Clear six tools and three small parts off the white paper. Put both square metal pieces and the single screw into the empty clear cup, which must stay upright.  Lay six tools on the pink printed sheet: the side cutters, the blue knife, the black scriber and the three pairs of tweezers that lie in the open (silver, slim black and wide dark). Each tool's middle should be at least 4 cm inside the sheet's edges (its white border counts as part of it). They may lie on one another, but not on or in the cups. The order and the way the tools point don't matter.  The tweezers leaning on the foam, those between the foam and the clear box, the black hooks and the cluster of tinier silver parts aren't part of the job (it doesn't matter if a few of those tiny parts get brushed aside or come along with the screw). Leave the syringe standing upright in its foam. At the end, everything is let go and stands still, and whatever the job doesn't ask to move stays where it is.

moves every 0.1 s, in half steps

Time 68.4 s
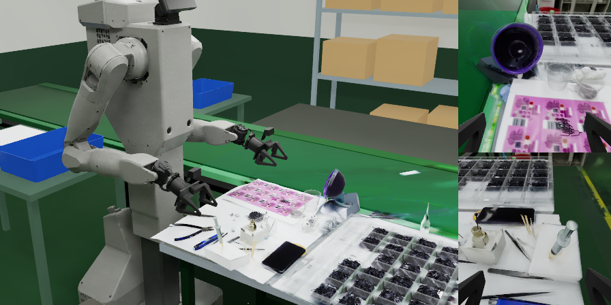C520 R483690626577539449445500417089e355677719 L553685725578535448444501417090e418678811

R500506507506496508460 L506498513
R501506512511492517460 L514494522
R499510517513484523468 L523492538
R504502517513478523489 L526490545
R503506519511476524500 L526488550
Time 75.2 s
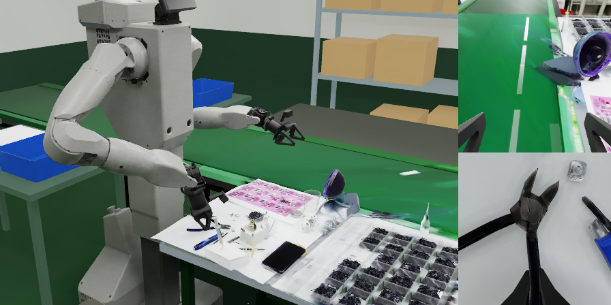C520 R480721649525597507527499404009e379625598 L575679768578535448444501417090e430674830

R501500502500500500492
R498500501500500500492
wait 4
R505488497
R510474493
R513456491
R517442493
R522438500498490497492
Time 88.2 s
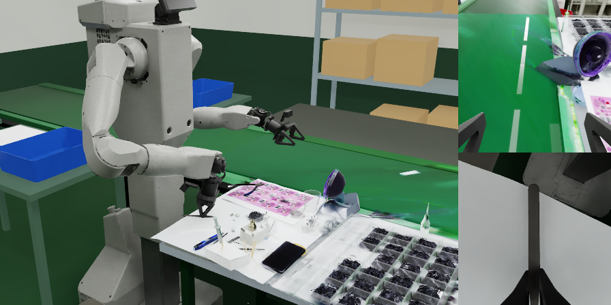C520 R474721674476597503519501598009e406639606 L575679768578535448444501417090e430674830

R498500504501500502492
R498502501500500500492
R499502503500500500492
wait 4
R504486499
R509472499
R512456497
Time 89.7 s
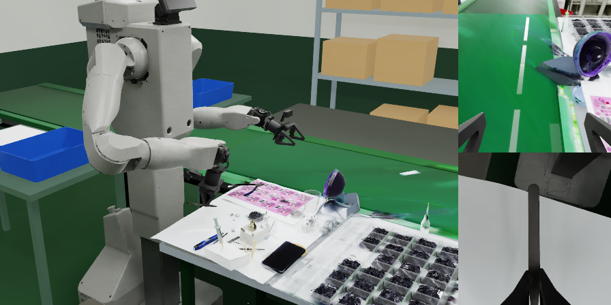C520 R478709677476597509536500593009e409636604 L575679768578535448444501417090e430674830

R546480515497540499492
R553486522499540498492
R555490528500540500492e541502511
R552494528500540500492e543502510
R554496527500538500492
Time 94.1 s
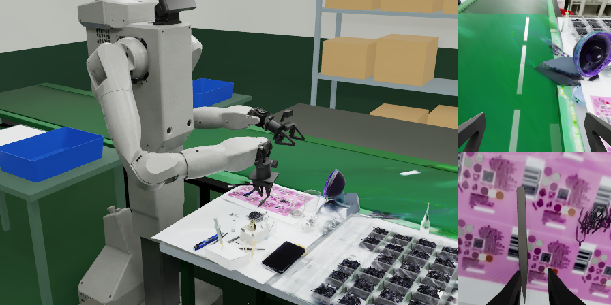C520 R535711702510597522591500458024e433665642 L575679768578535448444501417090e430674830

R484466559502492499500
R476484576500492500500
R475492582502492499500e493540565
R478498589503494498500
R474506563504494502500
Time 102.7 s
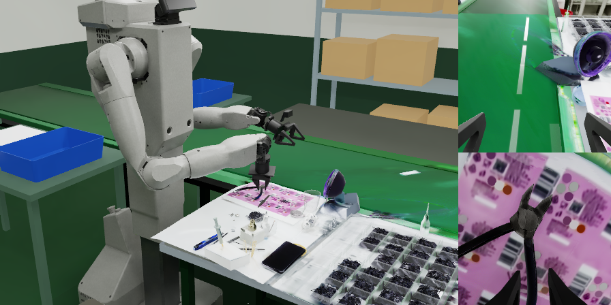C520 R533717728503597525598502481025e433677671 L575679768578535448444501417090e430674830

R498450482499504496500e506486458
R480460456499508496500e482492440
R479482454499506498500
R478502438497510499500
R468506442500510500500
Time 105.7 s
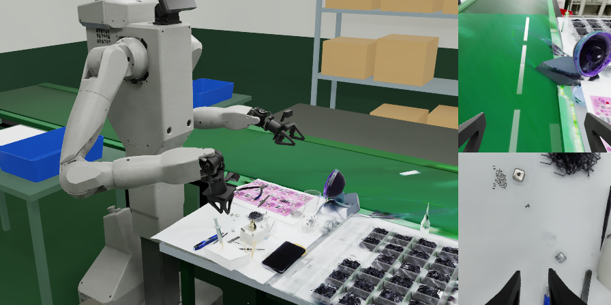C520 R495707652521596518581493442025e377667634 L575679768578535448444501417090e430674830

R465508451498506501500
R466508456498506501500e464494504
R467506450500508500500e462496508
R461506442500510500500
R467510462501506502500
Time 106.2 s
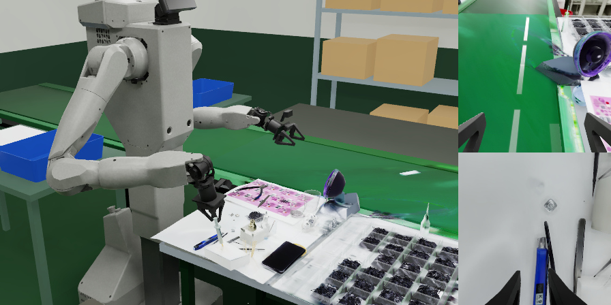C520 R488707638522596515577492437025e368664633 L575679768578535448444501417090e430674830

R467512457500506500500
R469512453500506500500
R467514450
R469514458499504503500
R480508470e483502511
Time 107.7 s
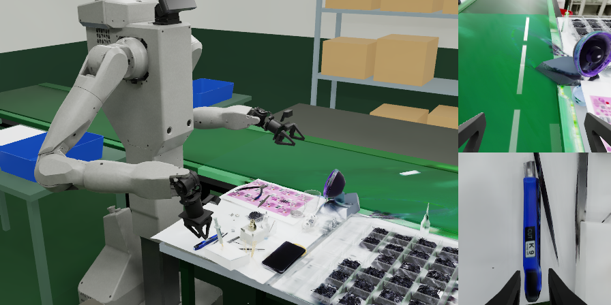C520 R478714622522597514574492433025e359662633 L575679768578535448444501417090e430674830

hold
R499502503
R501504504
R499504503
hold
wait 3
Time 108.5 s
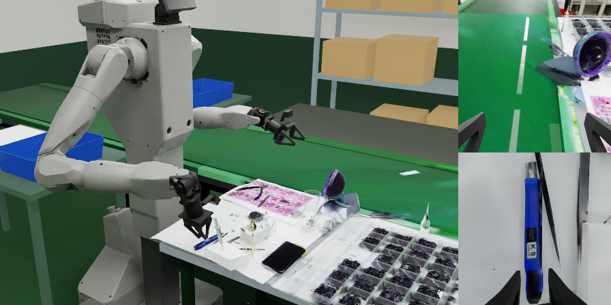C520 R478714623523596514574492433025e359662634 L575679768578535448444501417090e430674830

R499506498499502498511
R495510496500502500511
R493512497500500500506
R494512499
R493512497
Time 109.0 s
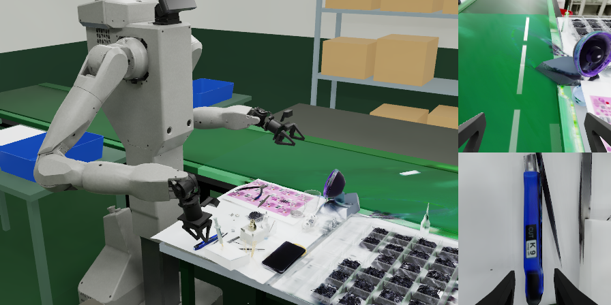C520 R478716622524596513574491433035e358662635 L575679768578535448444501417090e430674830

R493512497
R496512498
R498510501
R500510500
R498512501
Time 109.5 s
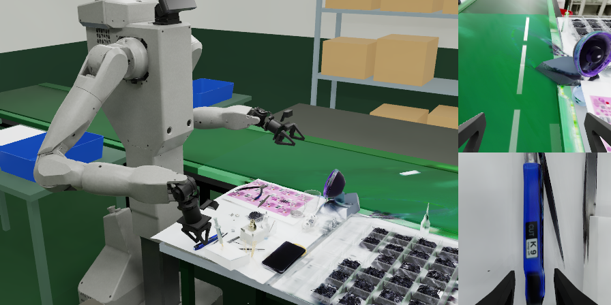C520 R477718621524596513574491433035e358663635 L575679768578535448444501417090e430674830

R498512501
R498512501
R499508503
R499506503
R499502503
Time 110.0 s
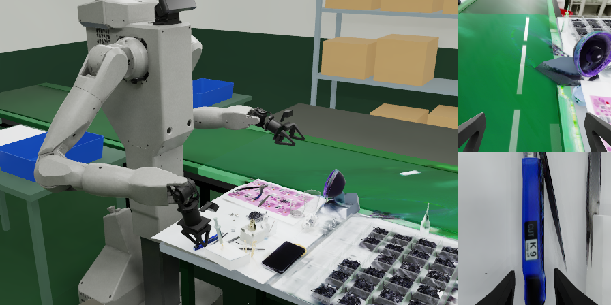C520 R477720621524596513574491433035e358663636 L575679768578535448444501417090e430674830

hold
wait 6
R500500500500500500465
R500500500500500500465
R500500500500500500479
R500500500500500500482
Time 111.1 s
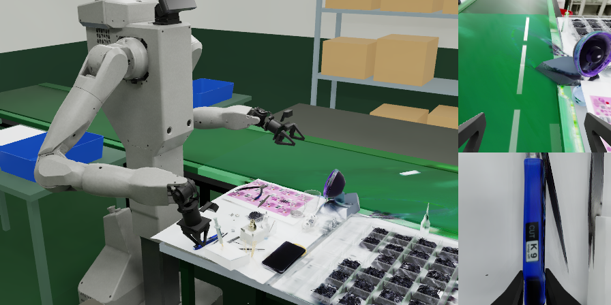C520 R477720621523596514574492433019e358663636 L575679768578535448444501417090e430674830

R500500500501500502482
R498500501501500502482
R505488497
R507476493
R511456491
R511444488
R516440509499498498490
R522442529499496498490
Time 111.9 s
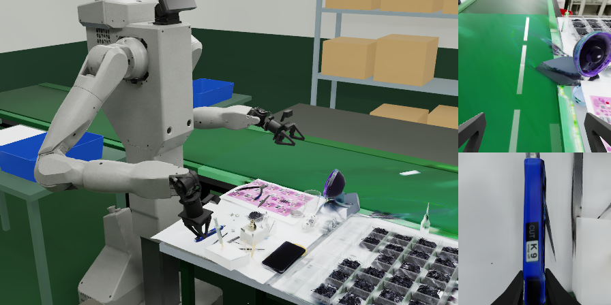C520 R479712622522596514574493433019e360662633 L575679768578535448444501417090e430674830

R528460553499494498490
R532478565499492498490
R533488572502492499490
R524488547
R525488541501498497490
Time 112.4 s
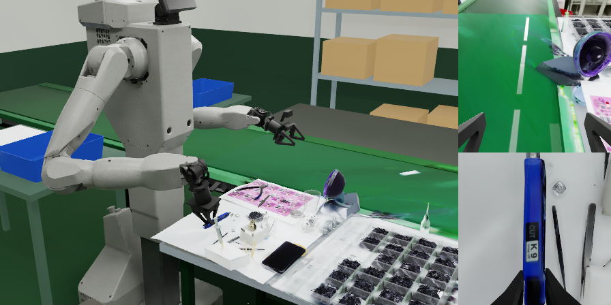C520 R484708637521596516578493438019e364664634 L575679768578535448444501417090e430674830

R528490549499496498490
R532494570499494498490
R526492553
R526490545502496499490
R528490549500496500490
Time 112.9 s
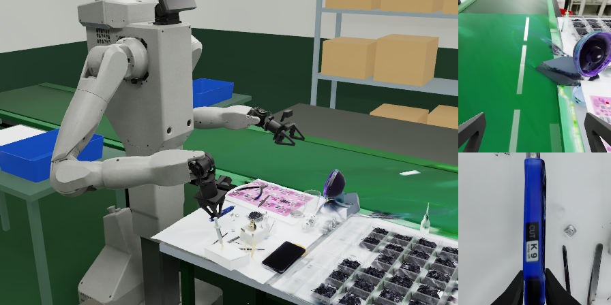C520 R489708649521597516580492441019e370667636 L575679768578535448444501417090e430674830

R535490563499494498490
R527492547
R525490548503496498490
R529492550502496499490
R534492566500494500490
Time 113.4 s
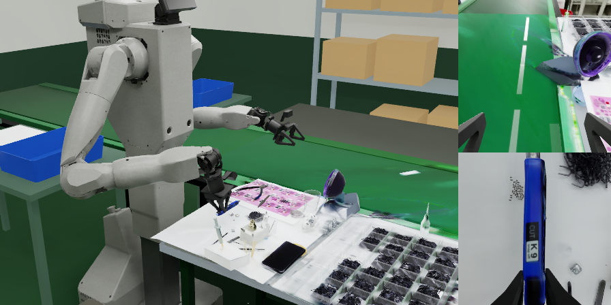C520 R495708662520597516582492444019e377671639 L575679768578535448444501417090e430674830

R526490550e532520527
R526490545501496497490e531520528
R531492549499496496490
R531496571502492499490
R526492553
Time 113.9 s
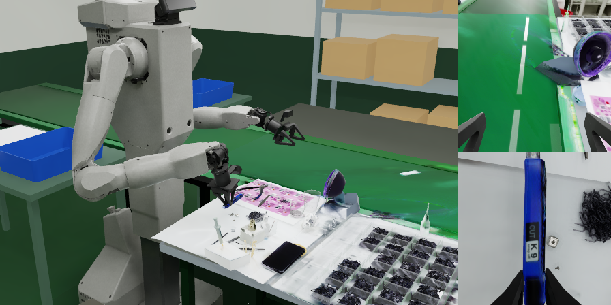C520 R499709676519596518585493448019e384675645 L575679768578535448444501417090e430674830

R529488543501498497490
R530492545499498498490
R531494568500494500490e547520538
R524492554503494501490e534518537
R528492549502496499490
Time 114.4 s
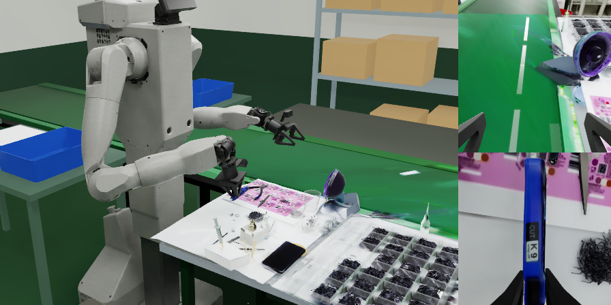C520 R506707690520596519587491452019e394679652 L575679768578535448444501417090e430674830

R525498555500496500490
R531500568500494500490
R524494551
R525506541e521516546
R522518533499498498490e516516552
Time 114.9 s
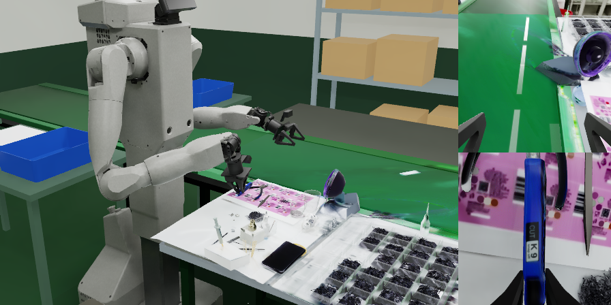C520 R512708700520596518588490454019e401681658 L575679768578535448444501417090e430674830

R521524542
R509522554506496501490
R508512531
R507512507
R506518501e494510535
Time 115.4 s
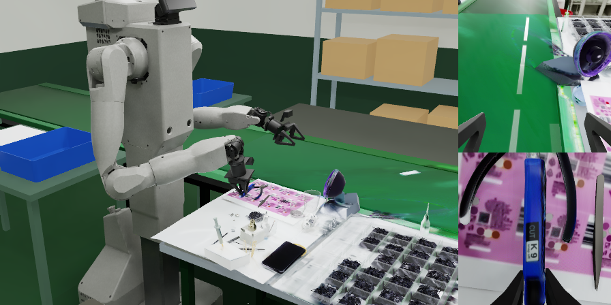C520 R514713708519596520589491456019e402683666 L575679768578535448444501417090e430674830

R503520501e492510539
R498520508
R496516515
R502512506
R504512502e497506528
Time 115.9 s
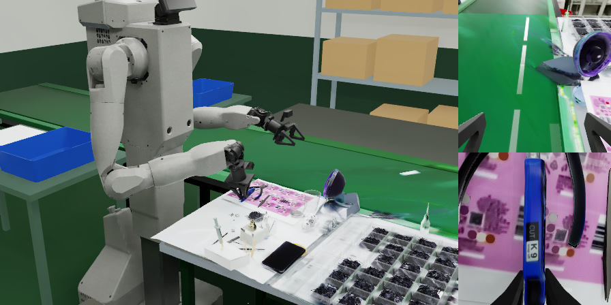C520 R514717708519596519589491456019e401684671 L575679768578535448444501417090e430674830

R504510502e498506533
R501506504
R497502507
hold
hold
R500498500501500502514
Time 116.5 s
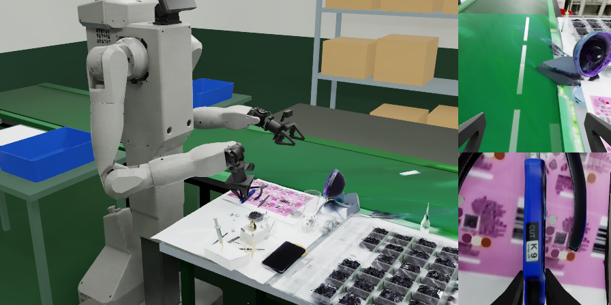C520 R515719708519596519589491456019e400685675 L575679768578535448444501417090e430674830

R500496500500500500512
R507484500500500500510
R513472501
R516458502e524500508
R519444499e526498507
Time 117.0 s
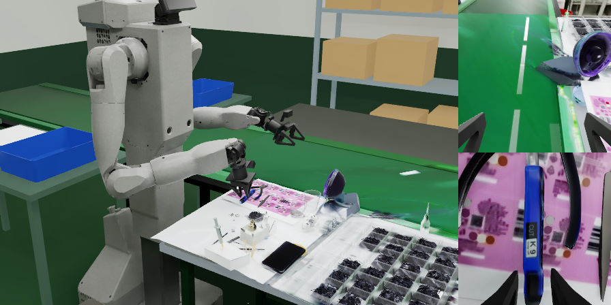C520 R515715709518596520590493456029e402685674 L575679768578535448444501417090e430674830

R504452478
R491464451500500500500
R481484421499504503500
R477496412
R476502420498502504500
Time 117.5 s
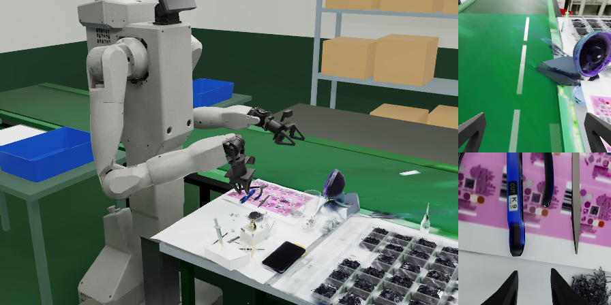C520 R514708696518596520589493455029e400684668 L575679768578535448444501417090e430674830

R473502427
R474500428501502504500
R473500424e472482440
R471504423e469478432
R472504418499502503500
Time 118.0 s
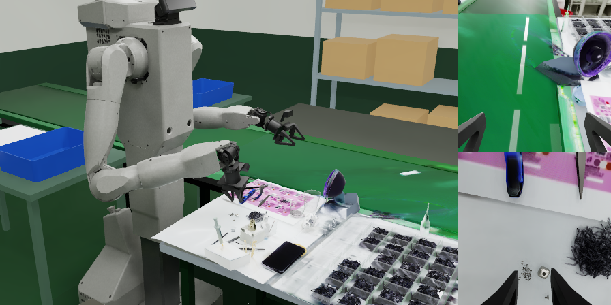C520 R507709682515596523589498454029e394681658 L575679768578535448444501417090e430674830

R479500415
R479498418498504501500e475472437
R474502428e472468430
R468506420499500506500
R478498406497504502500
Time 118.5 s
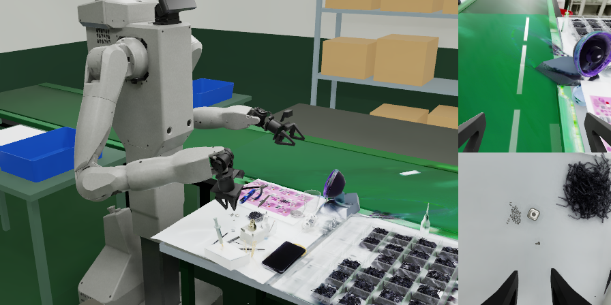C520 R501708662514596523588499453029e387675645 L575679768578535448444501417090e430674830

R481498414e477464441
R477502426499502503500e476460435
R472508422
R480510420495504503500
R484512441e482470462
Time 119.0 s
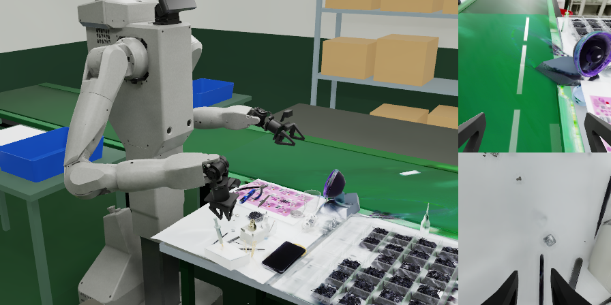C520 R496709645513596523587500451029e382668634 L575679768578535448444501417090e430674830

R486512461e486470461
R488508467
R496508464
R500514478
R499516488e496486483
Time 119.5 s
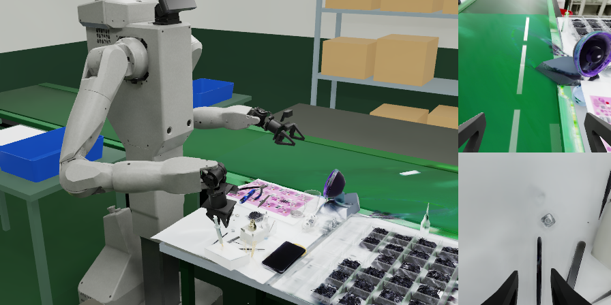C520 R495713640512597523587500451029e380665630 L575679768578535448444501417090e430674830

R497514492e497484481
R495512489
R499508477
R501510483
R501508490
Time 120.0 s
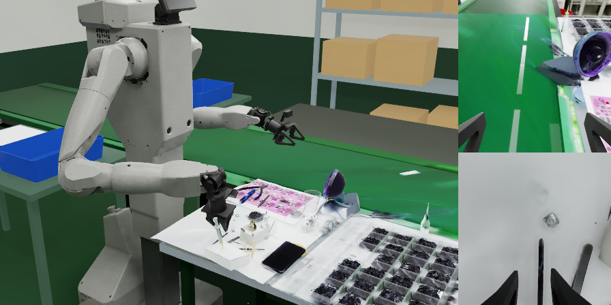C520 R494716639512596523588501452029e379663628 L575679768578535448444501417090e430674830

R500504493e499490488
R501500494e499490488
R498498494
R502496492
R501498494
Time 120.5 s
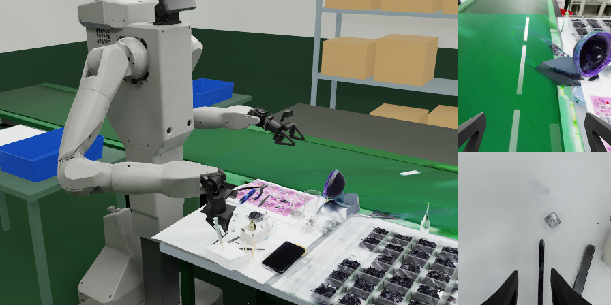C520 R494716639512596524588501452029e379663627 L575679768578535448444501417090e430674830

R501498494
R499498496
hold
hold
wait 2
R502506499500502500495
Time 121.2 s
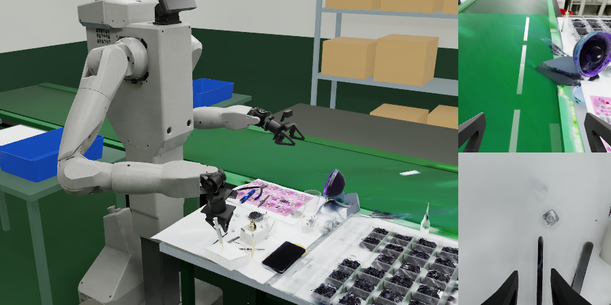C520 R494716638512597523588501452029e379662627 L575679768578535448444501417090e430674830

R503512498500502500495
R503516498
R503516498500502500500
R504516502
R501516504
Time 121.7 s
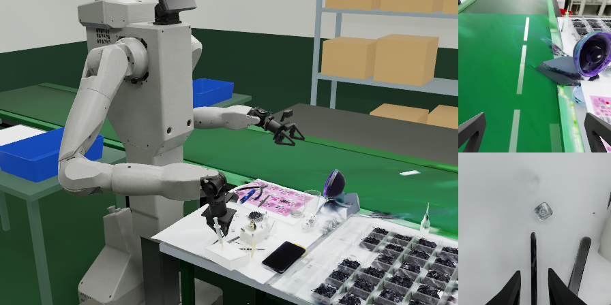C520 R494719636512597522586500450025e379663627 L575679768578535448444501417090e430674830

R501516504
R499516506
R501516504
R500516507
R498514508
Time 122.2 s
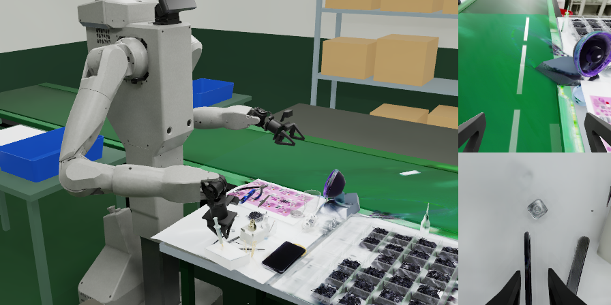C520 R495721635513597522586500449025e380663628 L575679768578535448444501417090e430674830

R497510509
R497508509
R497508509
R497508509
R497508509
R497508509
R498508508
R498506508503500501475
R497506509503500501475
R499506506500500500488
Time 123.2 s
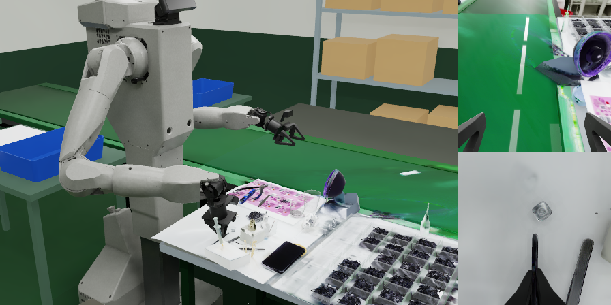C520 R495721636512597523586501450005e380664628 L575679768578535448444501417090e430674830

R502506503499500498495
R501506504499500498495
R502506503499500498495
R499506503
R499506503
R501506504
R501506504
R506492501
R511478498
R512460497
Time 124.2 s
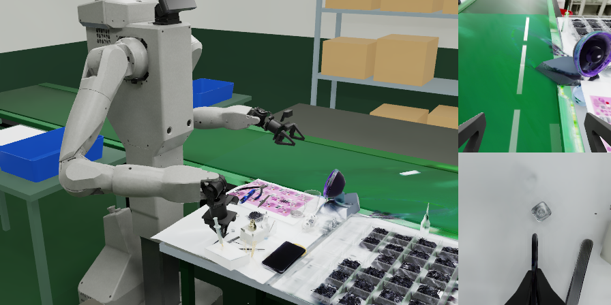C520 R495720636512597522586501450005e380663628 L575679768578535448444501417090e430674830

R511448495
R520436508
R526434521500498500495
R536452543e538488482
R542472556e544496490
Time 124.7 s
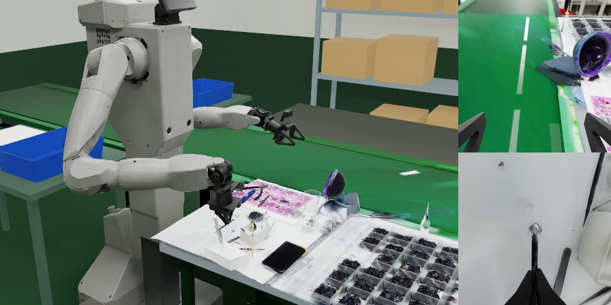C520 R500710642511597522587502450005e385662625 L575679768578535448444501417090e430674830

R546480565501496497495
R534480540
R532490544
R536494550
R544492562500498500495e554506509
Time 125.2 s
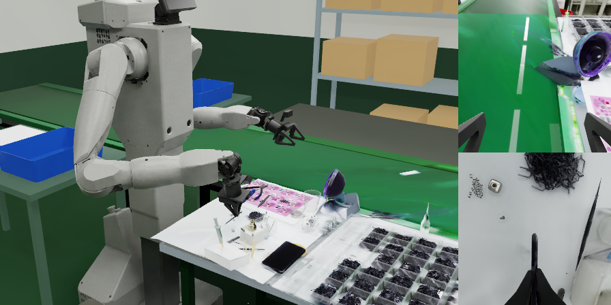C520 R508708655512597522587500451005e394664627 L575679768578535448444501417090e430674830

R533488550e541502504
R533488543
R539488541499500498495
R544492559
R533492553
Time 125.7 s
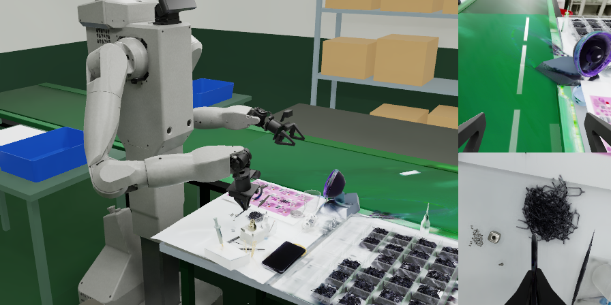C520 R516708667512597523588500453005e404666631 L575679768578535448444501417090e430674830

R532490551502496499496
R535492549
R543492558500498500495
R532490548
R532490548
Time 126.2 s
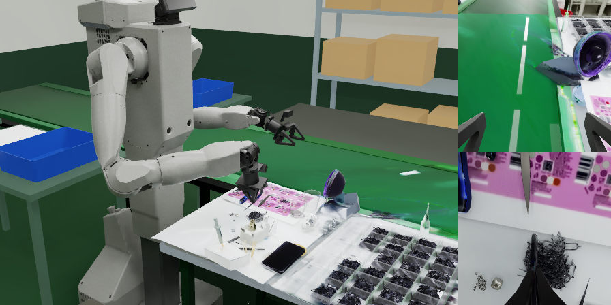C520 R523708679511597523589501455005e413668637 L575679768578535448444501417090e430674830

R534492552500498500495
R543494560
R532490551
R531490549502496499496
R536496550
